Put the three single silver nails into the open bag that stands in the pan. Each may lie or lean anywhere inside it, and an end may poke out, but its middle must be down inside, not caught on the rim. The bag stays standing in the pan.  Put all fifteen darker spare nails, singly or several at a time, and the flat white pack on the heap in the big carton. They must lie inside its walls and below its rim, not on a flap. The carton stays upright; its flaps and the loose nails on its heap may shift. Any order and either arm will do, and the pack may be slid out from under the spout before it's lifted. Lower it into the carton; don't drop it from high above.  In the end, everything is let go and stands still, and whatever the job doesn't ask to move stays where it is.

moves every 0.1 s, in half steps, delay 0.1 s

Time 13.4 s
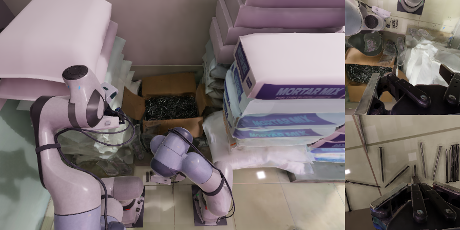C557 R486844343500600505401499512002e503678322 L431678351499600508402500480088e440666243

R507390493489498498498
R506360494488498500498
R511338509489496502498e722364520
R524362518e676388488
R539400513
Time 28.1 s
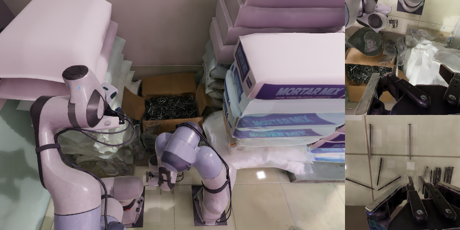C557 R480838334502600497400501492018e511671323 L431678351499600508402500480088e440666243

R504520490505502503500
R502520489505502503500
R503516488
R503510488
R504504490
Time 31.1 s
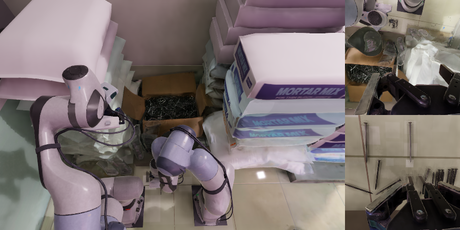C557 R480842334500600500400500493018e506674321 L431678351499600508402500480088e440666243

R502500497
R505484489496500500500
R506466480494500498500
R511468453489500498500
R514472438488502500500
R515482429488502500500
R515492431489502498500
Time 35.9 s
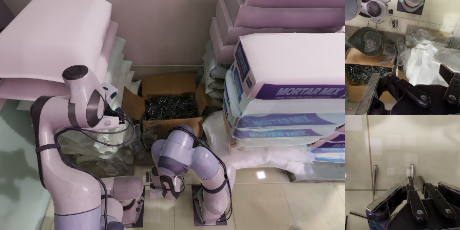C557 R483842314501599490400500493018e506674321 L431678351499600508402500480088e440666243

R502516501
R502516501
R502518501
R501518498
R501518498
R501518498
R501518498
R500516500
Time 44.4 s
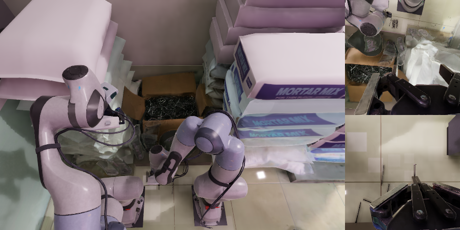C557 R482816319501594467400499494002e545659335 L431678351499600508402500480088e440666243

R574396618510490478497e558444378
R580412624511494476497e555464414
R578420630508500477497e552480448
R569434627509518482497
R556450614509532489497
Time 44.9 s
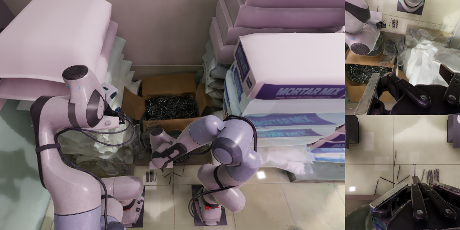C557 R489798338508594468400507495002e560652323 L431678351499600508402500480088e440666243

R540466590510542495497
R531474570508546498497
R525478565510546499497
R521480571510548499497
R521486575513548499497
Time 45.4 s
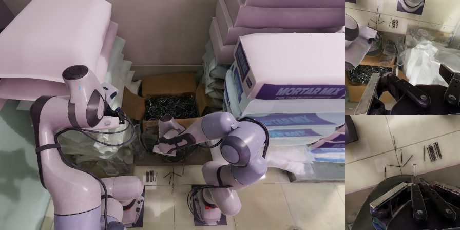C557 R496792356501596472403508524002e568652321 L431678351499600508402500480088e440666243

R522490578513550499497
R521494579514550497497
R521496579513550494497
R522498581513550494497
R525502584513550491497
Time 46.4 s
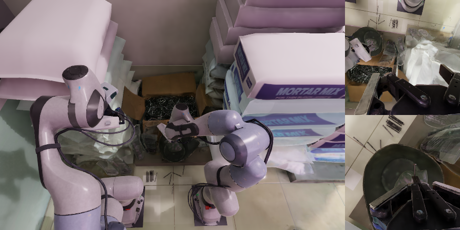C557 R499788384481597486441501581002e567652319 L431678351499600508402500480088e440666243

R533530575517524473497
R533538571518518471497
R536540556514510474497
R541552543509504475497
R536554533506500480497
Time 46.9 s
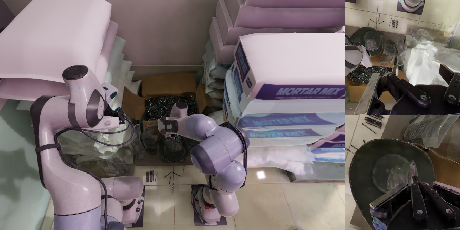C557 R499791394483598494456498590002e542652313 L431678351499600508402500480088e440666243

R529548528502498485497
R526542526500498488497
R522538521501498491497
R520538517501496491497
R520538513499496490497
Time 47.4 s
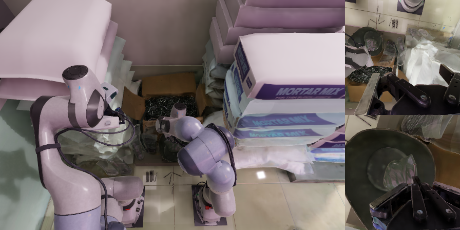C557 R501796397486599495457498590002e531655313 L431678351499600508402500480088e440666243

R520540513499496490497
R519540515500498488497
R517536513500498488497
R519530512502498489497
R519526512501496491497
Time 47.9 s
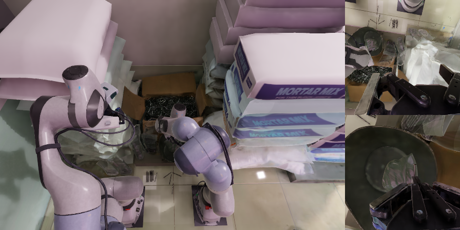C557 R501799397487599495457499590002e528657314 L431678351499600508402500480088e440666243

R519524512501496491497
R519522512500498493497
R517522511500498493497
R518520509501498491497
R513518506500498493497
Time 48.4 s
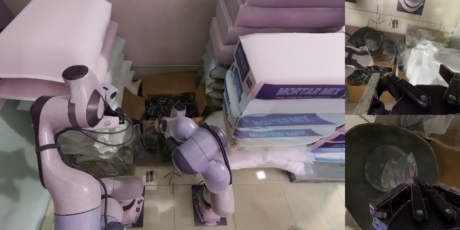C557 R502800398488599495456499590002e526658315 L431678351499600508402500480088e440666243

R508512503
R503506499
hold
R498494499
R497492498
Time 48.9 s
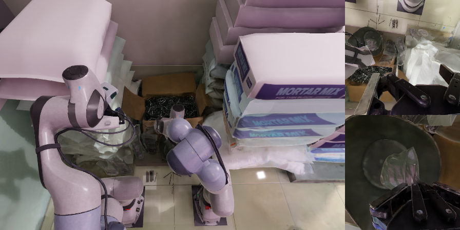C557 R504803399492600496456500590002e522660315 L431678351499600508402500480088e440666243

R498494496
R498494496
R498494496
R498494496
R498494496
R498494496
R498494496
R498494496
R499496494
R499498494
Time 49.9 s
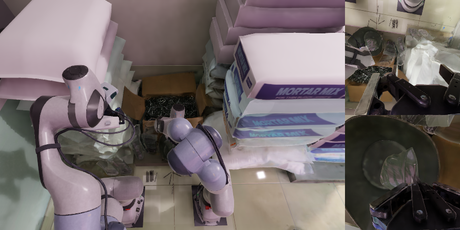C557 R504802399491599495456500590002e522660315 L431678351499600508402500480088e440666243

R502500494
R503502495
R505504496
R504504498
hold
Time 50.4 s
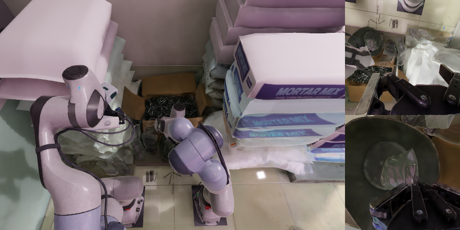C557 R503802399490599495456500590002e523659315 L431678351499600508402500480088e440666243

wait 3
R500504500
R499508497
R498512496
R496516495
R496518500
R496520502
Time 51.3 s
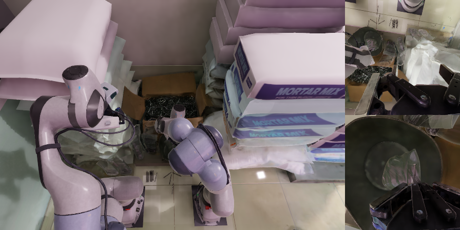C557 R504803397490599494455501590002e523659315 L431678351499600508402500480088e440666243

R501520506
R503520507
R504518509
R504516509
R505514510503502495514
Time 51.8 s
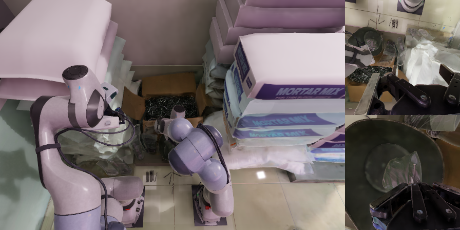C557 R503804397489599494455501589002e523659315 L431678351499600508402500480088e440666243

R505514510503502495505
R505514510503502495505
R504514509503500495493
R506512509
R505510508
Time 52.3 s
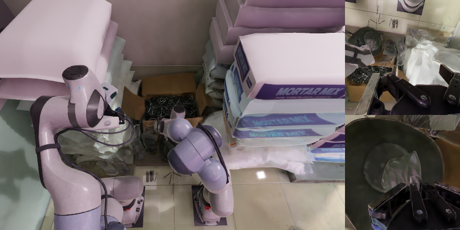C557 R503805397489599495456500590007e522660316 L431678351499600508402500480088e440666243

R503498507
R498484506
R497462505
R495442504
R492430490499500502508
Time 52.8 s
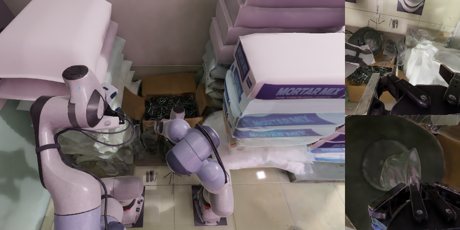C557 R504805399492600497455499589007e521660315 L431678351499600508402500480088e440666243

R482424472495500504508
R470434438489484510507
R464448408484470514500
R463468386479458518500e636450499
R462482374477454518500e644456516
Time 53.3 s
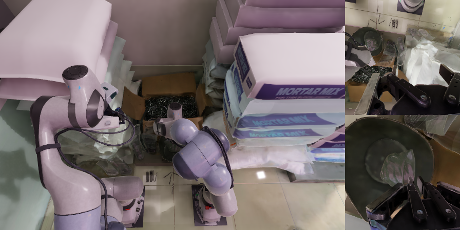C557 R502794397495600498447499585015e529656310 L431678351499600508402500480088e440666243

R463492372475450517500
R464498370474448514500
R461502371473448513500
R458502372471450515500
R456502375473450513500
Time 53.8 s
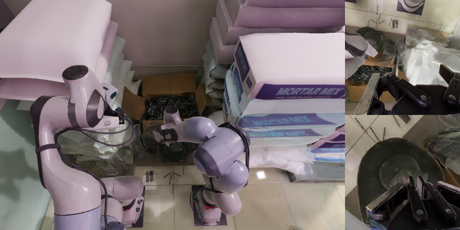C557 R496792381495599488423504563015e546651312 L431678351499600508402500480088e440666243

R459506379475446510500
R463514384477444507500
R469522392479446503500
R482520417483460501500
R484532421489470498500
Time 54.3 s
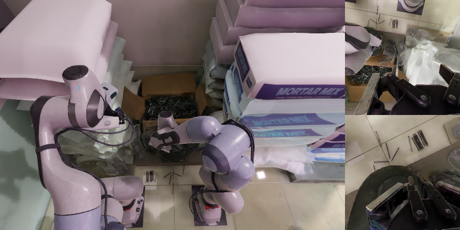C557 R488793364495597476407504536015e551651315 L431678351499600508402500480088e440666243

R481542414495474497500
R480552409497476498500
R477570402501484498500
R476584400503492499500
R476592400503496502500
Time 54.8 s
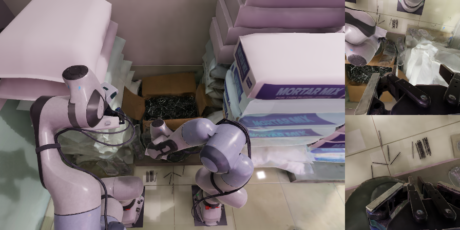C557 R482798356501598482403505522015e548652317 L431678351499600508402500480088e440666243

R478602401502498501500
R482610406502498501500
R486616410501498498500
R494624413499498497500
R502630418500498496500
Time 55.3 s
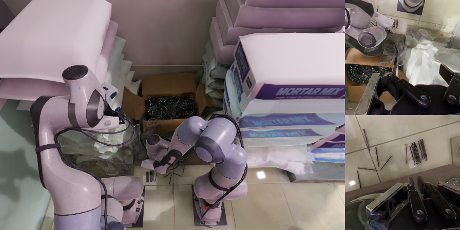C557 R475811348498600494402499521015e543656327 L431678351499600508402500480088e440666243

R509620430497500493500
R517618440496500491500
R523614448496498491500e401568537
R529610454495498490500
R536600454495498490500
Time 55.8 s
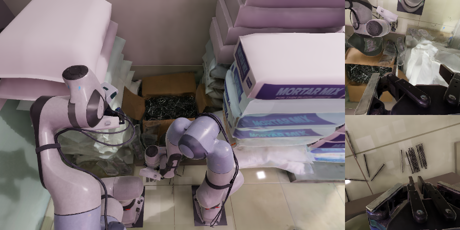C557 R470824344495600500403495522015e529663333 L431678351499600508402500480088e440666243

R540592456494498487500
R544586457494498487500
R547580459494498487500
R550576458494498487500
R554574461494498487500
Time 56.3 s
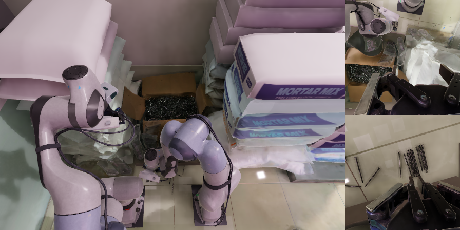C557 R468831343495600502403494522015e520669333 L431678351499600508402500480088e440666243

R555572459494498487500
R556572460494498487500
R556572460494496487500
R558566461494496487500
R558562461492498486500
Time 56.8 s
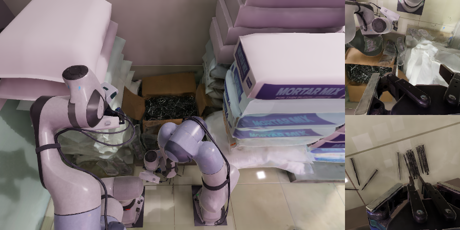C557 R467834343494600503403494522015e516671332 L431678351499600508402500480088e440666243

R561558460492498486500
R561554460492498486500e470530507
R561554460492498486500
R562554461492498486500
R557548463493498488500
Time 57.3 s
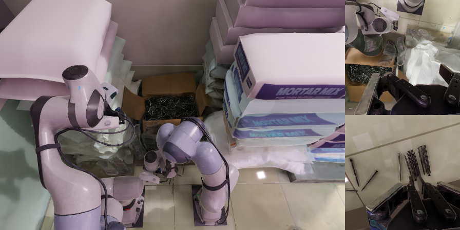C557 R469837342496600503402495521015e514673332 L431678351499600508402500480088e440666243

R543534470494500491500
R526516481496500495500
R512500493
R502490501
R498488503
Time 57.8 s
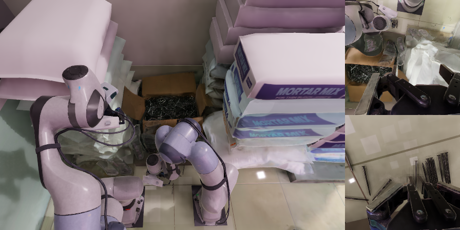C557 R475843338501600499402501521015e510677333 L431678351499600508402500480088e440666243

R498488503
R498488503
R500488504
R501490503
R502492501
R502494497
R502498497
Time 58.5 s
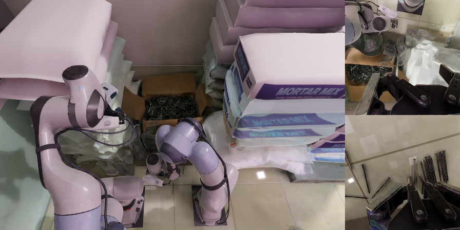C557 R475842338500600500402500521015e511676333 L431678351499600508402500480088e440666243

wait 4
R501506503
R499512502
R499514502
R499518502
R499520502
R499522502
R499524502
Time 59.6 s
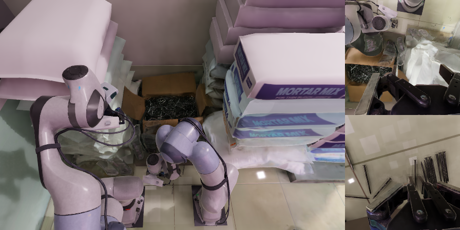C557 R475842338500600499402500521015e511676333 L431678351499600508402500480088e440666243

R497526501
R496528500
R496528500
R496528500
R494528501
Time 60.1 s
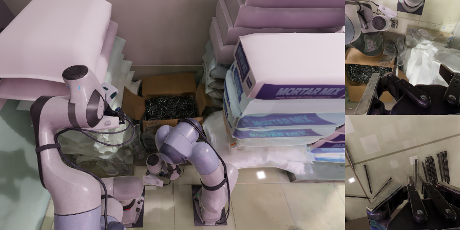C557 R476842338501600500402501521015e511676332 L431678351499600508402500480088e440666243

R493526500
R493526500
R490524501
R489520502
R492512502
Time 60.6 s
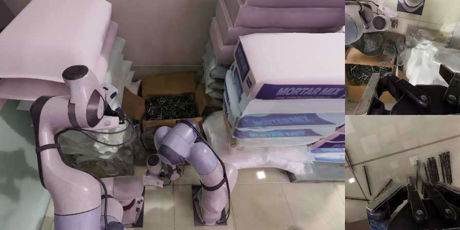C557 R476844338500600500402500521015e509677332 L431678351499600508402500480088e440666243

R496508502
R500508500
R502508501
R503508499
R503506499500500500484
R503506499500500500484
